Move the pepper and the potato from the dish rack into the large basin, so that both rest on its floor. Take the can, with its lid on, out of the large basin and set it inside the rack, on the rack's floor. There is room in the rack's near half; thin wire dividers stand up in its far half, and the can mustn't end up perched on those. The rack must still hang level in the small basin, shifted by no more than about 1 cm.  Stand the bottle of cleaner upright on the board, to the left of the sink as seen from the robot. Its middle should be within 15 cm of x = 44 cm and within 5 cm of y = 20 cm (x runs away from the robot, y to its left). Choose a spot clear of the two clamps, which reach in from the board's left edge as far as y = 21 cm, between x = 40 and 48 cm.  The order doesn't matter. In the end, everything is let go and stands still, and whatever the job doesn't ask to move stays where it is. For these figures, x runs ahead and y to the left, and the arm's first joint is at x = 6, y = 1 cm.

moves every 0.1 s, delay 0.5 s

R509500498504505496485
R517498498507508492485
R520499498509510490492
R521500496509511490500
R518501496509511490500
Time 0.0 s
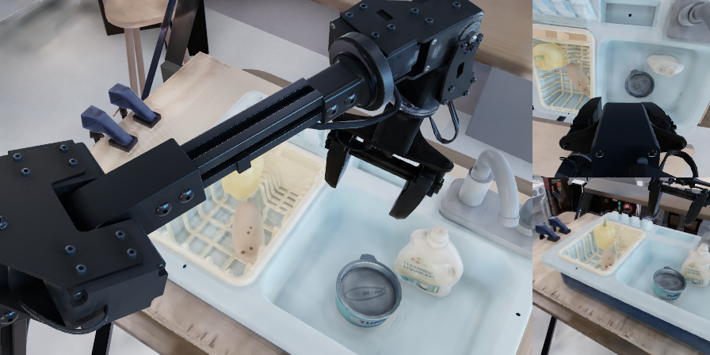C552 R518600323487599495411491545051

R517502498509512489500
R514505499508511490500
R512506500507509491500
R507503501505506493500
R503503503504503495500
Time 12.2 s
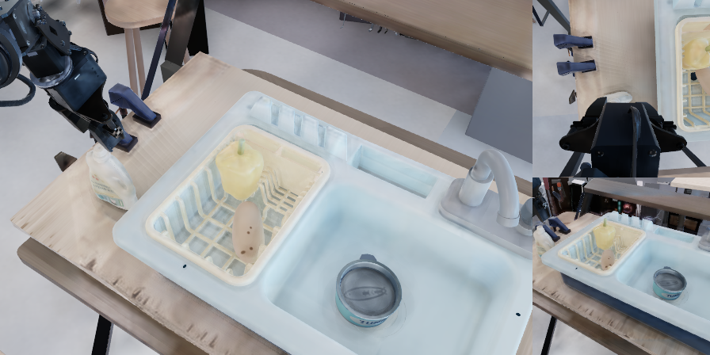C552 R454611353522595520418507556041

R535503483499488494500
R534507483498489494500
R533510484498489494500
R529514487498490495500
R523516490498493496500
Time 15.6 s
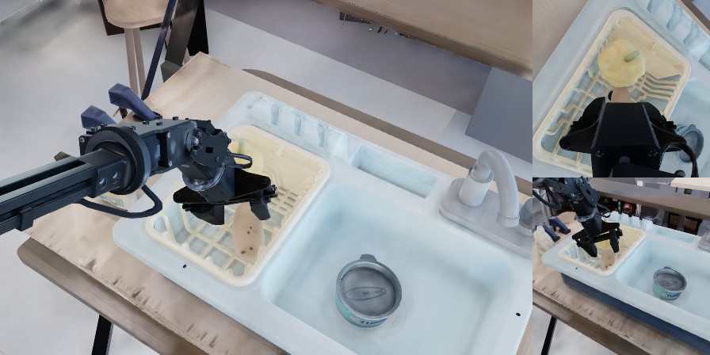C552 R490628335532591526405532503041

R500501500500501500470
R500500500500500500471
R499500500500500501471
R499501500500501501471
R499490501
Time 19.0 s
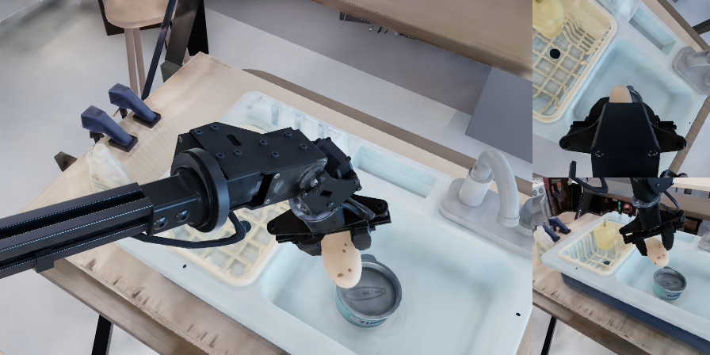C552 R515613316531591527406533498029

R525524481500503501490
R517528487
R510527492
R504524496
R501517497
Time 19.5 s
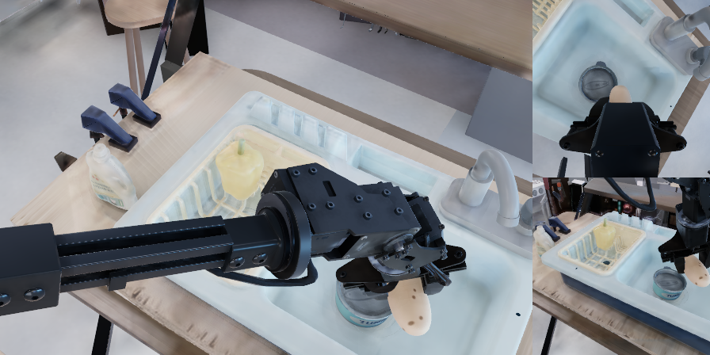C552 R529617306531591526406533498029

R499515498
R499515498
R499515498
R499512499499499500490
R499511499
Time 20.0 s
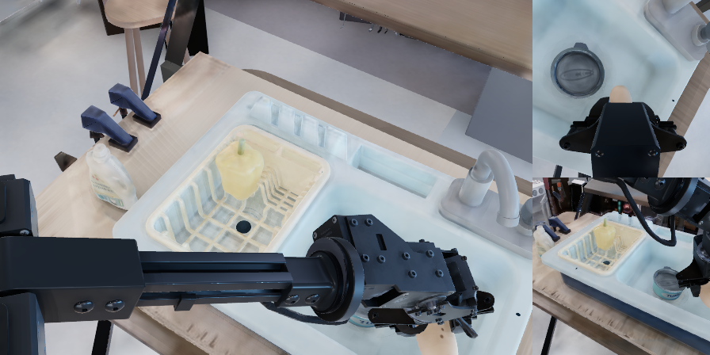C552 R534626303532591526406533500029

R498512499
R498513500
R498511500
R498508499
R498505499
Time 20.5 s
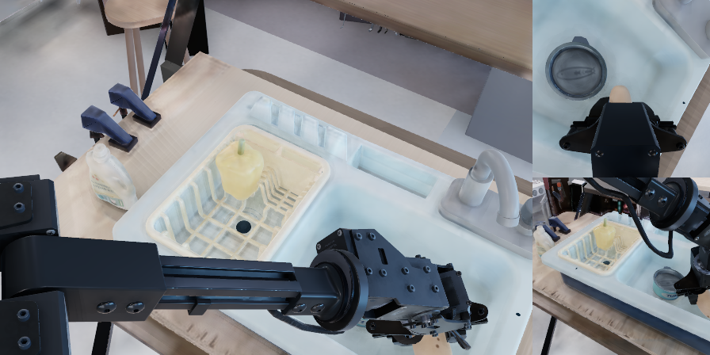C552 R534631303532591526406534499029

R499503499
R499504499
R499504499
R499503499
R499502500
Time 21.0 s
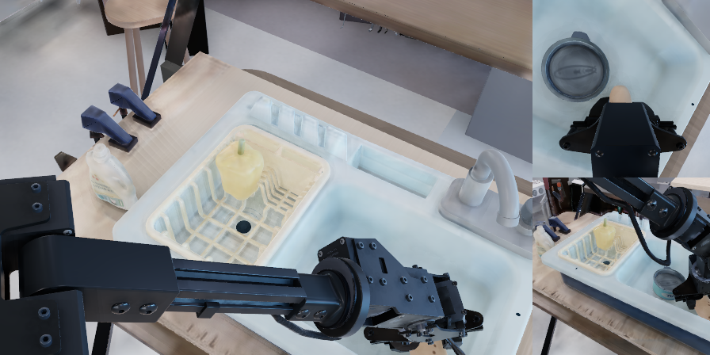C552 R534634303532591526406533499029

R499502499
hold
hold
hold
R500500500500500500514
R500501500500500501509
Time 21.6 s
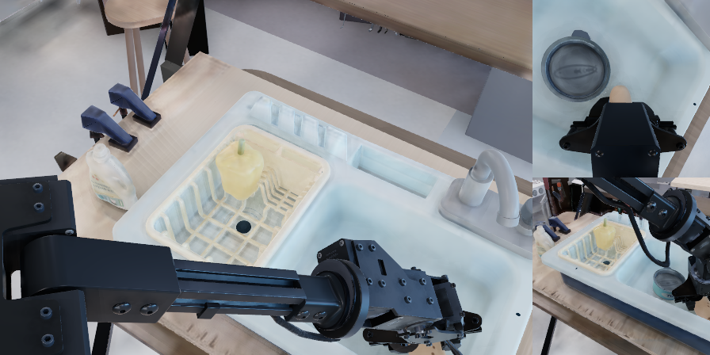C552 R534634302532591526406533500029

R500501500500500501507
hold
hold
hold
R498488501500500499500
R497475501
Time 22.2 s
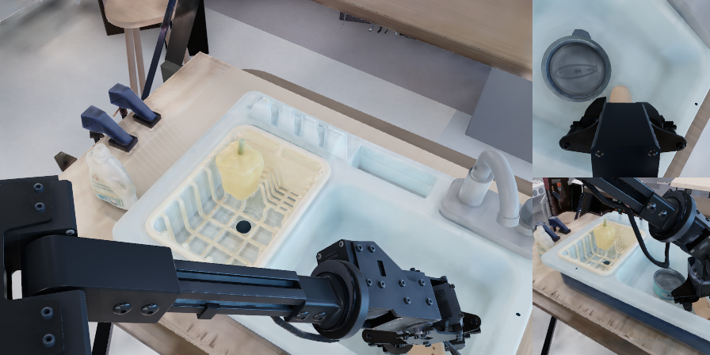C552 R534635302532591526406533500038

R493468502497497501500
R492464504494495503500
R494469513492493506486
R493476521491491509486
R493489526491491509492
R494500526491492508500
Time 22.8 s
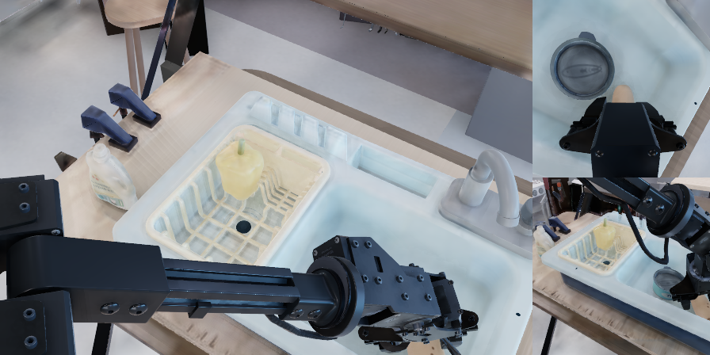C552 R532630302528593524405530497038

R495504522492493508500
R498502514496496504500
R499506507497497502500
R499508504496498502500
R499508505496498502500
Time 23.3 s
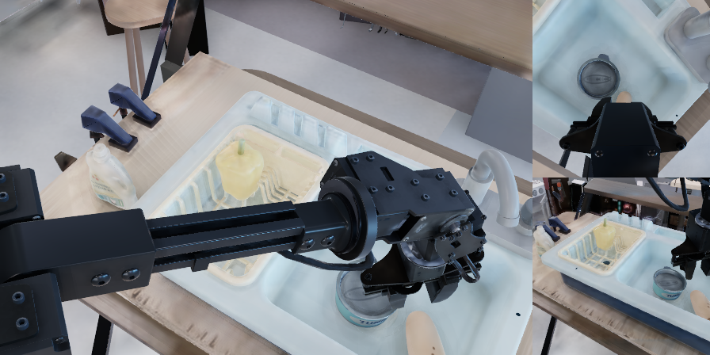C552 R529619308514598515403516483025

R500507504497498502500
R500507504498498502500
R500506504498498502500
R499506504497498502500
R499504503497498501500
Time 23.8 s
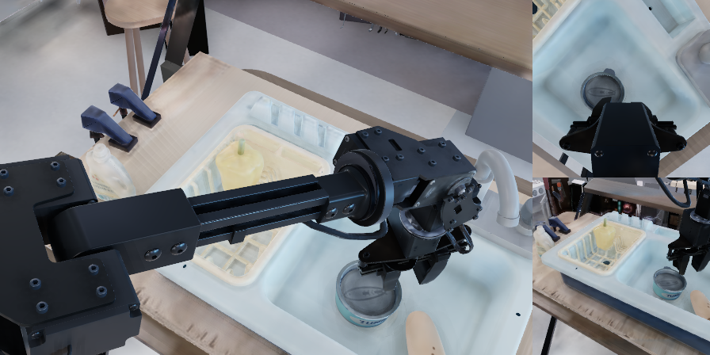C552 R528623314505599509404507474025

R500502502
hold
hold
hold
R500498501
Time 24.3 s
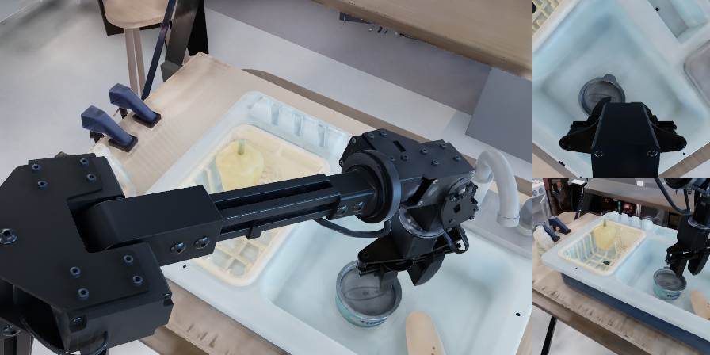C552 R528626315501600506404503472025

hold
hold
hold
hold
hold
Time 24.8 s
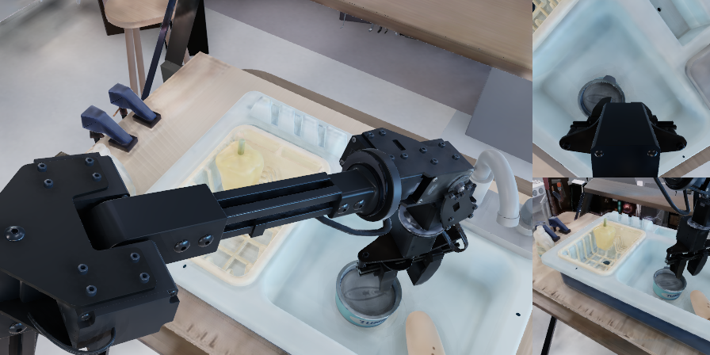C552 R528626315501600506404503471025

R499507501501501501500
R498515502501502501500
R499518501
R499516500
R498512500
R499508499
R499506500501501500475
R498504499501501500475
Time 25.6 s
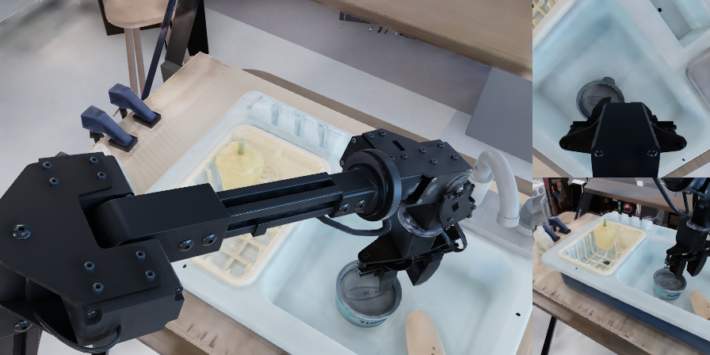C552 R529628315501600505404503471025

R499503499500501500488
R499503499500501500493
R498503500501501501493
R499502499500501500493
R500492499
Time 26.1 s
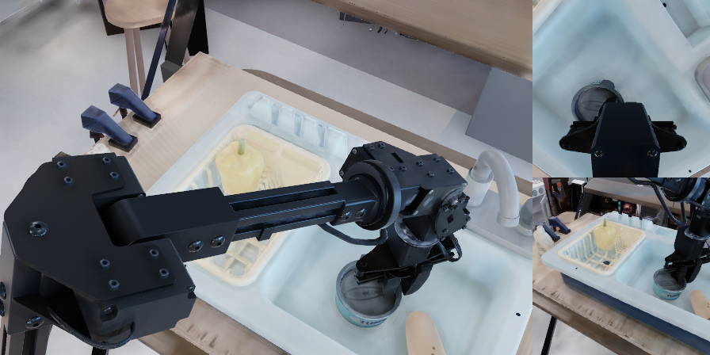C552 R529631315501600505404502471009

R501481499
R502464499501501499493
R504449498
R505462499502501497494
R504483499501501497494
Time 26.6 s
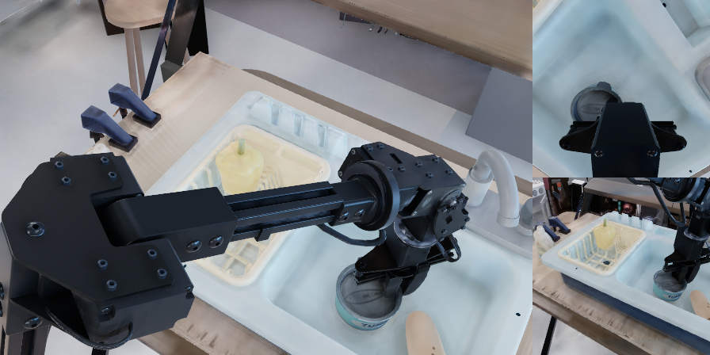C552 R528631315502600505404503472007

R502494498
R501496499
R501496499
R501496499
R501496500
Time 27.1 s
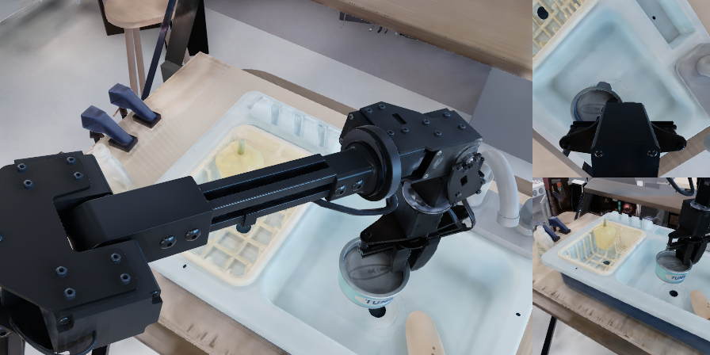C552 R528619315501600506404503471007

R501498500
hold
hold
hold
hold
R489493506500498500494
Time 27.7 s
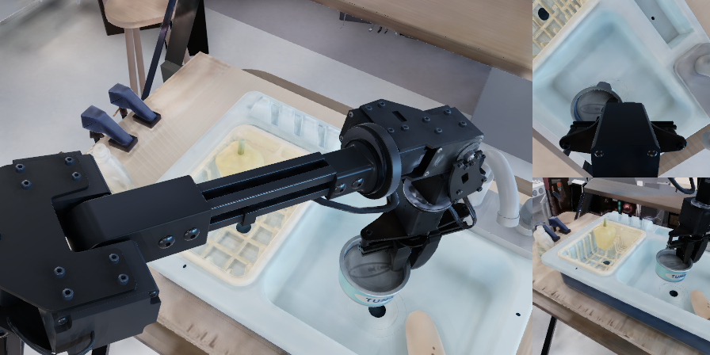C552 R528618316501600506404503472007

R477488511498497500494
R470484514499497499494
R466485518499495499494
R465487517499495500494
R465490516499495500494
R464493516499495499494
R464495516500495499494
R463500516500495499494
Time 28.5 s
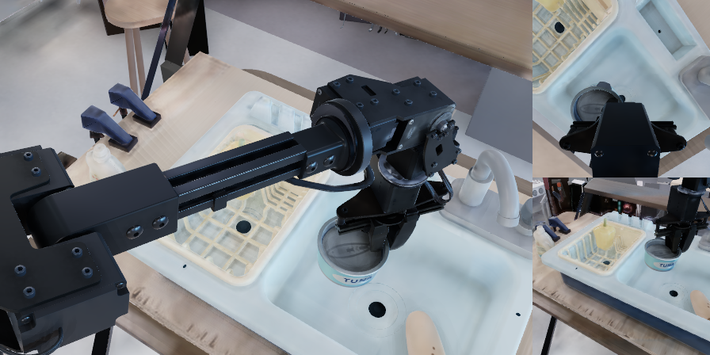C552 R521613319502600505404503472007

R463505516500495499494
R468515513500495499494
R473522511500495499494
R481527506499496500494
R488526503499496500494
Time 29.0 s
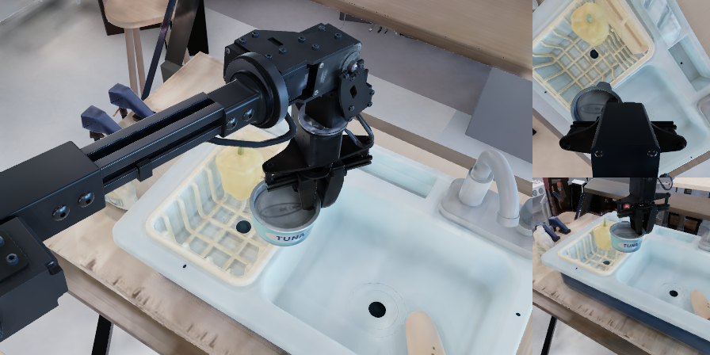C552 R505609327501600503405503467007

R492524501499497500494
R496515500
R498514501
R499514501
R499515499
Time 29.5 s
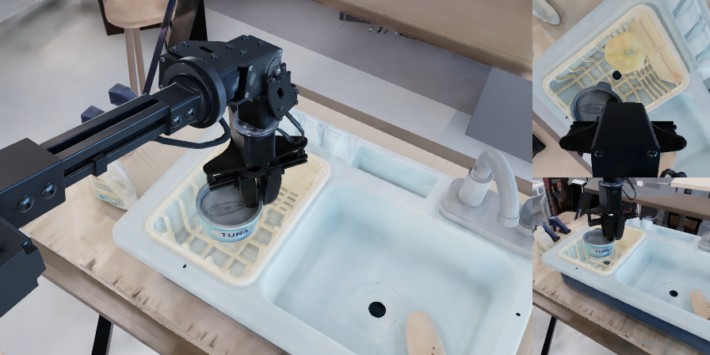C552 R493617332502600503407503463007

R498512500
R498511500
R499511500
R498511500
R499512499
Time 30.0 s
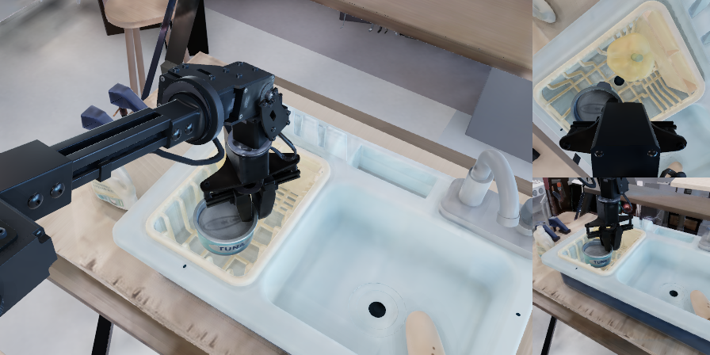C552 R492624333501600503408502462007

R499508499
R499505499
R499503500
R499503500
R499503500
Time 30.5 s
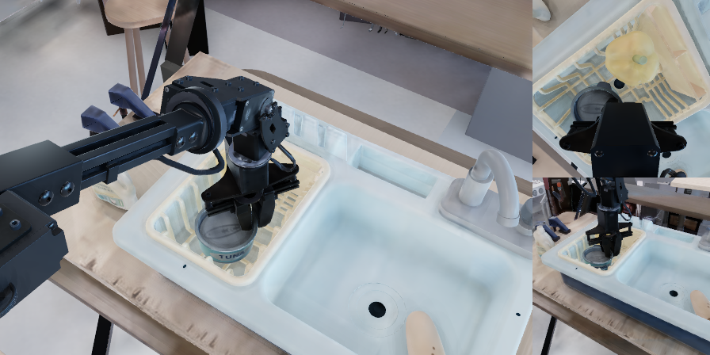C552 R492628333502600503408503462007

R499503500
R499502500
R499502500
hold
hold
R500501500500500500514
